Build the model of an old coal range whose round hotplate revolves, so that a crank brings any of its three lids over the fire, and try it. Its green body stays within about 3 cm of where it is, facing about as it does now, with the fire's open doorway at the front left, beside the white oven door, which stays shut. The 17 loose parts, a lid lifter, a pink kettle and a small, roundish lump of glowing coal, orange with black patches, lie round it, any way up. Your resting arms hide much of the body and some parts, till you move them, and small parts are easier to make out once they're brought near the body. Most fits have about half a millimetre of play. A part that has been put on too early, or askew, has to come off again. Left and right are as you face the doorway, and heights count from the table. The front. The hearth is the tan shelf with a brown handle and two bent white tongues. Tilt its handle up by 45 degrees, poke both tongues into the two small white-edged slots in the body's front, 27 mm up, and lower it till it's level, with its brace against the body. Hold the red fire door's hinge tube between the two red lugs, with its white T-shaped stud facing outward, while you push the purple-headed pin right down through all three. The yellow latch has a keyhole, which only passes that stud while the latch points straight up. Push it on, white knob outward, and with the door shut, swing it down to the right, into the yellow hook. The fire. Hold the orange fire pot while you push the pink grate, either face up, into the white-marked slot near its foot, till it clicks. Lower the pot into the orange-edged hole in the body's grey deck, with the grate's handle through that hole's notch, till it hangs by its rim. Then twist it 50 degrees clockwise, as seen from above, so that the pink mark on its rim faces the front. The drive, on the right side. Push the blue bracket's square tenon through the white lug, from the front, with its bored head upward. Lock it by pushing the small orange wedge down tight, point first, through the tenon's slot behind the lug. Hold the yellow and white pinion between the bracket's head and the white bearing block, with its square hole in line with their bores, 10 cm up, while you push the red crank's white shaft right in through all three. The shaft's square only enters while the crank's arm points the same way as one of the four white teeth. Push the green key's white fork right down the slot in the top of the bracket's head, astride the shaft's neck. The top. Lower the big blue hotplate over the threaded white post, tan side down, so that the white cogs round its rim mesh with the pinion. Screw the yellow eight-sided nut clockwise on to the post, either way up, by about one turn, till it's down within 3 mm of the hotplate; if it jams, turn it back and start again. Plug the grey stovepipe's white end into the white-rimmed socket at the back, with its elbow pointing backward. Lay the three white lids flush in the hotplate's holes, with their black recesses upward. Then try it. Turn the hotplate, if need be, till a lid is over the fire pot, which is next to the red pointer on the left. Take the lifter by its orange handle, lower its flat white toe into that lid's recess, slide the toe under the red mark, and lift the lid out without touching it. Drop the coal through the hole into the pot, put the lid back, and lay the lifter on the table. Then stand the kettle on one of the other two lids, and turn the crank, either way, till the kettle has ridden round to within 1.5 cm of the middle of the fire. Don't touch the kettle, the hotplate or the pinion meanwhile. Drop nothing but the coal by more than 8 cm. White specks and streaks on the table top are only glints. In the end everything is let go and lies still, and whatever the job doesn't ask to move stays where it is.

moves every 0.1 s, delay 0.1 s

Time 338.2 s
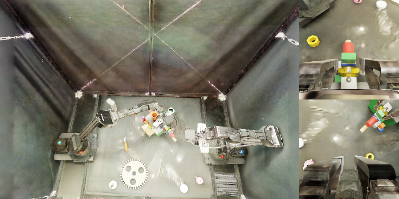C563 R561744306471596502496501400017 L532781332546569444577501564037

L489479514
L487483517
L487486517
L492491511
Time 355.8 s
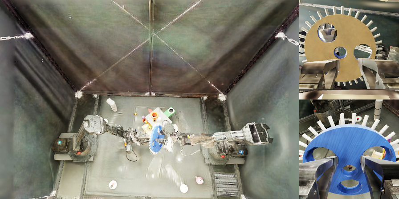C563 R508745314422558523461482410037 L503761314587459473466410528031

R536477510486514502490 L478488499495496521500
R541474516482518502490 L474488499494495524500
R539481528480523499490 L471489497493494524500
R535487538479527497490 L469492495492494523500
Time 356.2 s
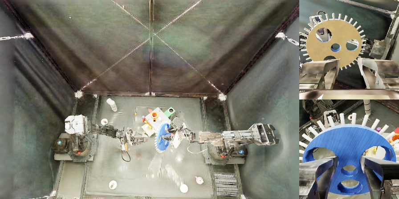C563 R519738318425561526447468422037 L495759314596482480489406532031

R525498545479530493490 L468492494490493521500
R518509547478531489490 L468493495488492520500
R510517548477531487490 L466492496486491520500
R506521548476531486490 L465494496483491520500
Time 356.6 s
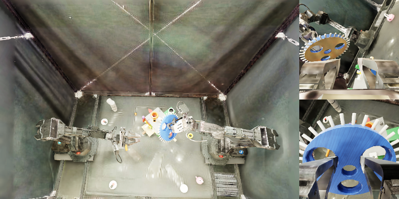C563 R528738334443575533420459456037 L483755313599506490510410543031

R499525543476529486490 L463489495480490520500
R495529540475527486490 L461485495477488520500
R489534533474524486490 L459484494475487522500
R486537528473522485490 L458482494473486524500
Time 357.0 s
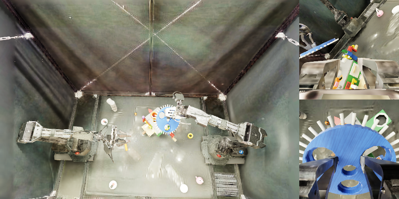C563 R528748350469592524405468499037 L469753313595530500523429566031

R482539522473519486490 L459484493473485526500
R480540517473516486490 L460484493474484528500
R481534510476513488490 L463487493478483531500
R484527505479511490490 L466490494480483533500
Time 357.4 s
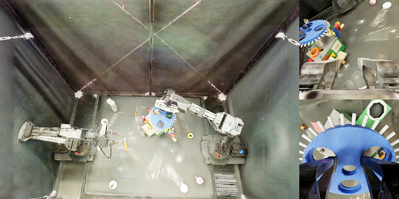C563 R521764358489599498404490528037 L453749312580560504524463590031

R491513501487506495490 L468489494483483535500
R497501499494503499490 L469488495485482535500
R500494499 L473488496488484531500
R500493498 L476489497491486528500
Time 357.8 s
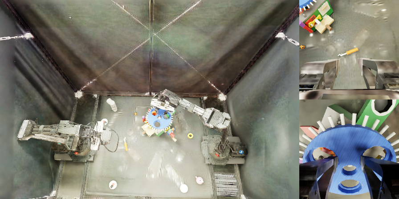C563 R518771359495599484406501535037 L440747310547588502512492599031

R501493499 L487491498495492517500
R501494499 L497493499498497507500
R501494499 L503494500
R500494499 L505494500
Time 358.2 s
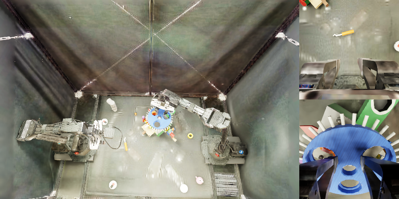C563 R518770359495598483406501535036 L434746310529596500503499600031

R501495500 L505495500
R500496500 L504495500
R500496499 L503496500
R500496499 L502498500
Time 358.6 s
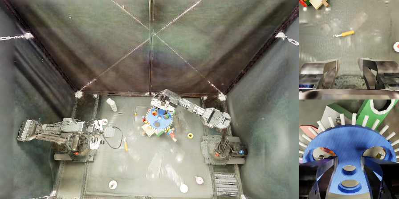C563 R518770359495598483407501536036 L435745310529596500503499600031

R500497500
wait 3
R501505499500500499490
R501509499499500498490
R502512499
R502516500
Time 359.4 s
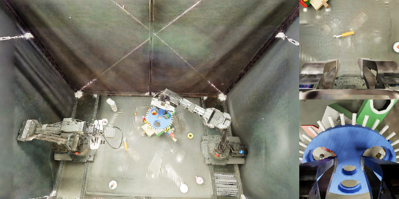C563 R518769359494598483407501536036 L435745310529596500503499600031

R502518499
R503520499498500497490
R503518499498500497490
R503516499498500497490
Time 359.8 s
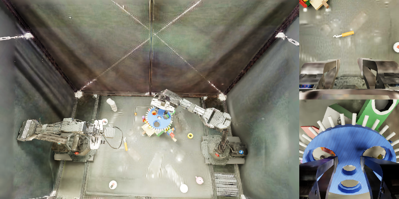C563 R518771359493599484407500536036 L435745310529596500503499600031

R504516498498500497490
R504515498498500497490
R504515499498500497490
R502512499
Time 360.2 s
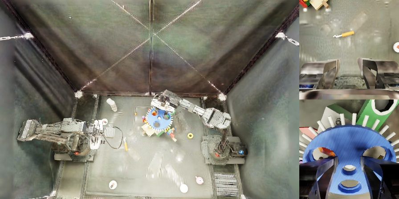C563 R518772359494598484407501537036 L435745310529596500503499600031

R502508500
R501505499
R501503499
R500503500
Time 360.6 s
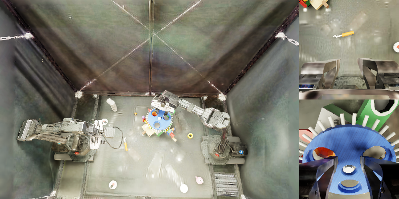C563 R518775359496598483407502537036 L435745310529596500503499600031

R500503500
R500503500
R500503500
R500503499
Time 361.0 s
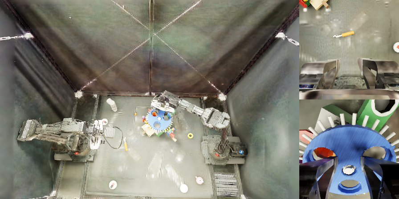C563 R518775359496598483407502537036 L436745310529596500503499600031

R500503500
R500503500
R501504499
R500504499
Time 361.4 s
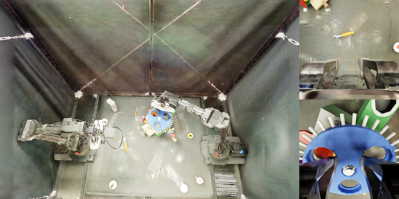C563 R518776359496598483407503537036 L436745310529596500503499600031

R499503500500499501490
R499501501
hold
hold
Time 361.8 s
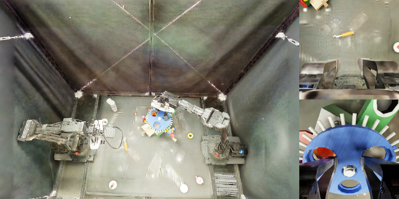C563 R518777359495598483407502537036 L436745310529596500503499600031

hold
hold
hold
hold
hold
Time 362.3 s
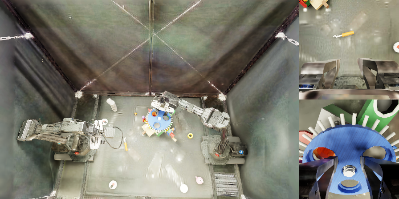C563 R518777359495598483407502537036 L436745310529596500503499600031

hold
R500503499
R501506498500500499490
R502508498
R502509499500499499490
R502509498
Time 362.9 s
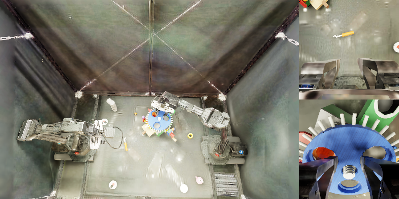C563 R518778359495598483407502537036 L436745310529596500503499600031

R502508498
R501505499
R501502500501500500490
R501502500
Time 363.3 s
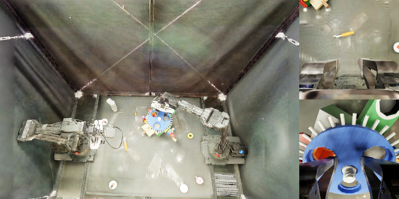C563 R518780359494598483407501536036 L436745310529596500503499600031

R501503500
R501503500
R501502500
R501502500
R501502500
R501502500
R501502500
R501502500
R501502500
R501502500
R501502500
R501502500
R500501500
R500500499
R500500499500500500514
R500500499500500500513
R500500499500500500510
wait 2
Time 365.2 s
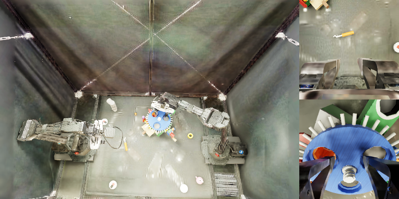C563 R518780359494598483407501536047 L436745310529596500503499600031

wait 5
R499492501501500501500
R498486502
R499477504
R499468506
R500468507
R502471507501501501500
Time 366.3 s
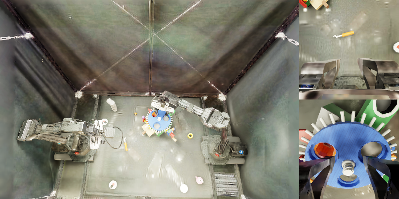C563 R518775359496598482406502535047 L436745310529596500503499600031

R501479507
R500485506
R499489505
R499491504
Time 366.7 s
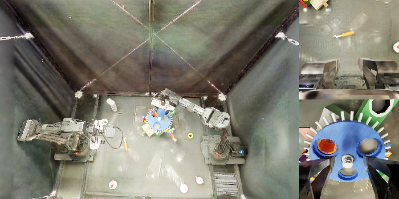C563 R519771359496598481406503535047 L436745310529596500503499600031

R499491505502501502500
R498491505502501502500
R499492504
R500495502
R500497501
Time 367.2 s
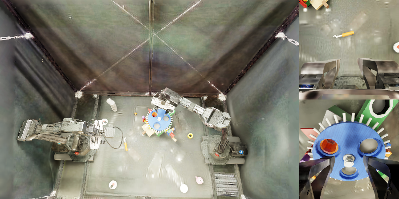C563 R519769360495598483406502535047 L436745310529596500503499600031

hold
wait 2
R511495494502505501507
R523491487503509501507
R537498479503513499500
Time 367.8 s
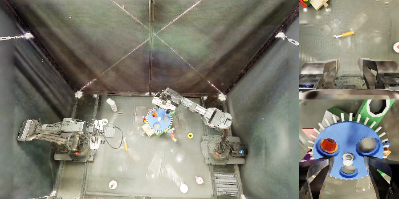C563 R521767360493599485408500539052 L436745310529596500503499600031

R545510475503516497500
R550521472502517496500
R551527471502517496500
R552533470502517496500
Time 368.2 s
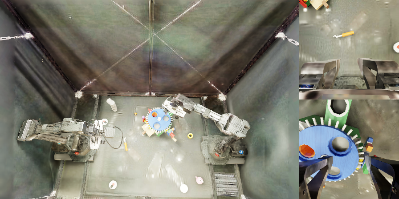C563 R536768352491599491419498558054 L436745310529596500503499600031

R553537469502516496500
R554541468502516496500
R555544468502516496500
R554549468501516495500
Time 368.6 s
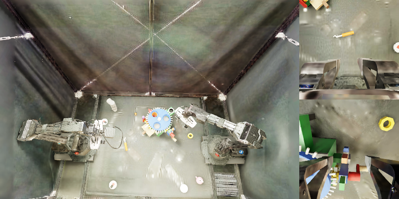C563 R554777343491600498435495576054 L436745310529596500503499600031

R553552468500515494500
R545553473499512492500
R536551478497510490500
R523537485497505491500
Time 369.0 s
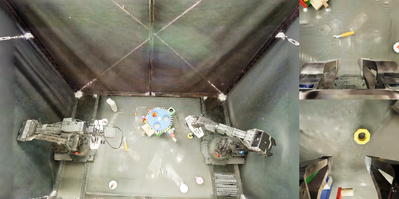C563 R569791334493600502451495587054 L436745310529596500503499600031

R515523490497501493500
R510515492497499494500
R510513493497498494500
R509513493497498495500
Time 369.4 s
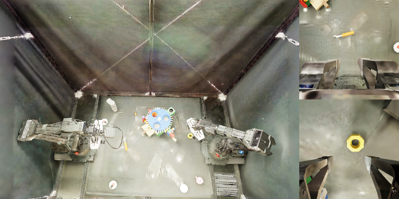C563 R572795333495600502455496589054 L436745310529596500503499600031

R509513493497498495500
R506509495497499496500
R503505496498499498500
R502503498
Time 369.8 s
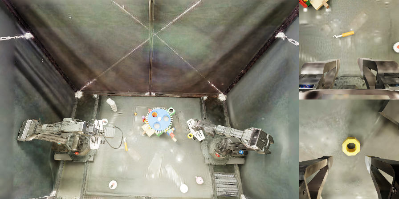C563 R573798331499600500454499589054 L436745310529596500503499600031

R501501499
hold
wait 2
R503509499500500499500
R506519499499501498500
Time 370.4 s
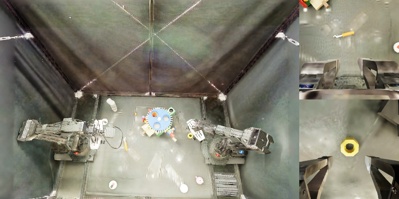C563 R574799331500600499454501589054 L436745310529596500503499600031

R505525499
R503526501
R499519503501500501500
R497512504
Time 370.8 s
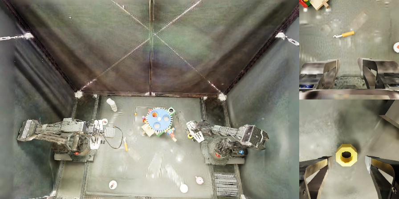C563 R575807330501600498453502588054 L436745310529596500503499600031

R498505503
R500502502
hold
hold
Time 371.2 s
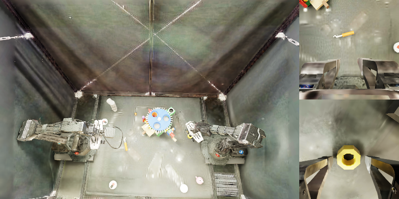C563 R574809331501600499453501588054 L436745310529596500503499600031

hold
R501500501501501501460
R501500501501501501460
R500499501500501500460
R500499501500500500465
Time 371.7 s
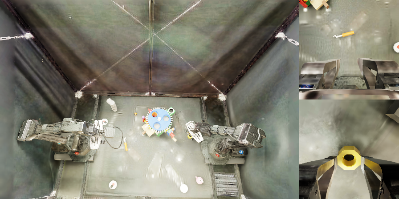C563 R574809331500600499453501588036 L436745310529596500503499600031

R500499501500500500465
R499499501501500501465
hold
hold
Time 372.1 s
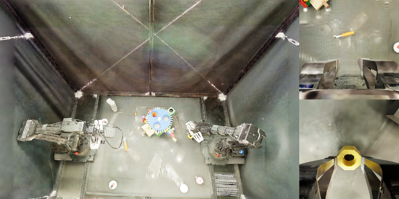C563 R575809331500600499453501588036 L436745310529596500503499600031

hold
hold
R498489501
R496479502501500502490
R495471502502493503490
